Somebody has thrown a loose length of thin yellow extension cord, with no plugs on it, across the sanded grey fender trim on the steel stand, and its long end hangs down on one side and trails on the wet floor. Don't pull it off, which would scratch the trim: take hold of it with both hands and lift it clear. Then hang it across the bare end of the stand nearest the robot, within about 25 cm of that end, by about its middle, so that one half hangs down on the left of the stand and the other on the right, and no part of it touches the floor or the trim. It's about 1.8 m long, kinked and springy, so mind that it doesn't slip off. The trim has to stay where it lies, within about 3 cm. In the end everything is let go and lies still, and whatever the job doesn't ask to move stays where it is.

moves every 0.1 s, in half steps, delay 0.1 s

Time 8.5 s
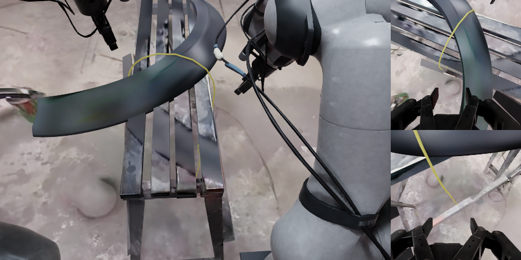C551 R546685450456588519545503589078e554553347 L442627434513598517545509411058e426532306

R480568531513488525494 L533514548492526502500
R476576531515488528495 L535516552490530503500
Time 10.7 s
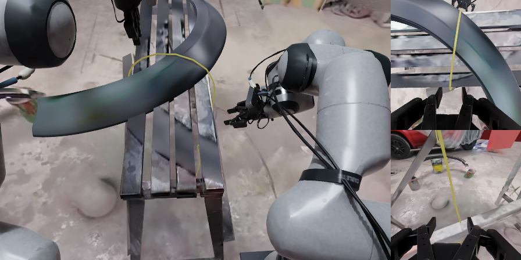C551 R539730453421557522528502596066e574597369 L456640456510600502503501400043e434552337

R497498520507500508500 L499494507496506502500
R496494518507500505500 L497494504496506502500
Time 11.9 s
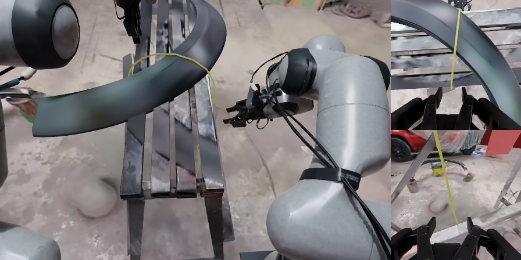C551 R538731456418553523528500596066e575601369 L456639457509600499500499400043e434555339

hold
R486508503 L504520500
R472516506 L508540502
R452530512 L512568505501502502500
R444540514 L514584509
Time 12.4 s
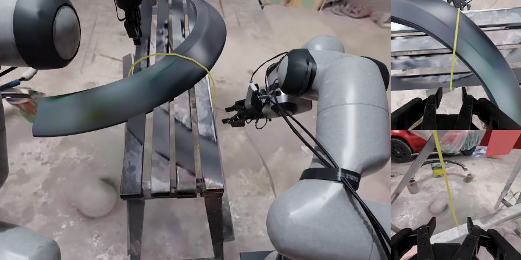C551 R536731456418552523528500596066e575601369 L457641457509600498500498400043e434556340

R455540513 L513574511
R461542516500502496491 L511566508
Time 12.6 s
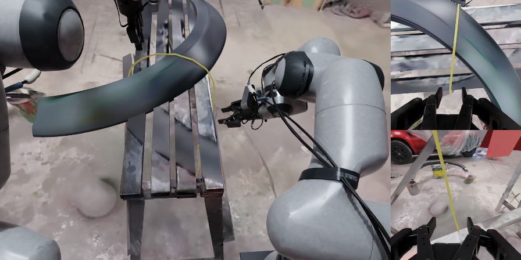C551 R531733457417551523527501596066e574604370 L457647457508600497499497400043e435558342

R468538517499502494491 L507554505506498499500
R474534519499502494493 L505546504507498501500
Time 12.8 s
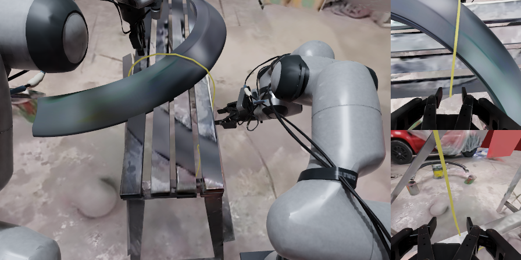C551 R528735457417551523527501596060e572606370 L458652458508600497499497400043e435560343

R478530519499502494500 L505540502507498501500
R482526517499504494500 L504534500
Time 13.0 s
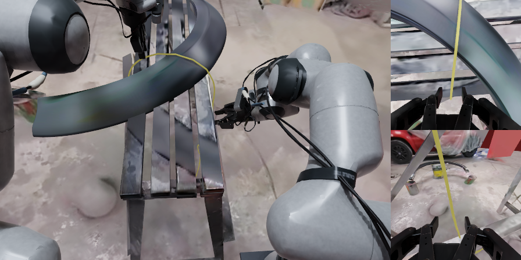C551 R526737458417550523526500596057e571608370 L458656458508600498499498400043e435560344

R485524515497504495500 L504528500
R488522511497504495500 L504526500
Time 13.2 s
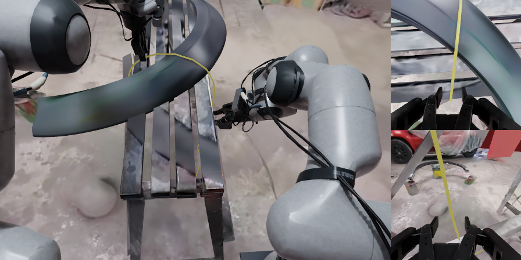C551 R524738458417550523526499596057e571610370 L459658458508600498499498400043e435561344

R488522511496504493500 L503524501
R488522511496504493500 L503524501
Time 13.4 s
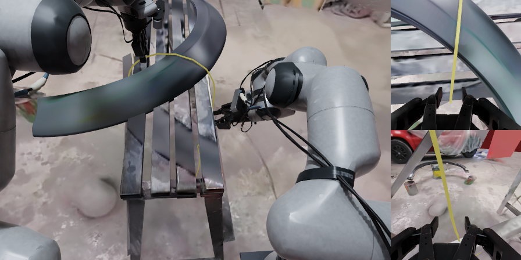C551 R523738459417550523526499596057e570611370 L459659458508600498499498400043e435561344

R488520511496504493500 L503526501
R490518510496504493500 L503520501
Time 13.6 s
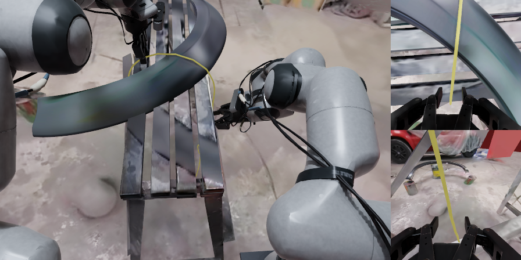C551 R522739459417550523527499596057e570612370 L459661458508600498499498400043e435562345

R495516507496504493460 L502514499504500500460
R499514507497504495460 L502508499504500500460
